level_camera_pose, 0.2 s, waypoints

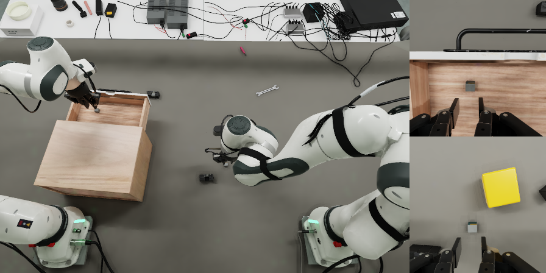R 109 1002 308, 0 100 -1, 99 0 11, 31. L -464 885 511, -1 100 0, 100 1 -6, 30. Camera 1074, 1 92 39, 100 -1 0
R527750327500600499599500511031 L384721378499600500600501494030

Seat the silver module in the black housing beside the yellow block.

R527753327500600500600500510032 L383724379501600500600499492031
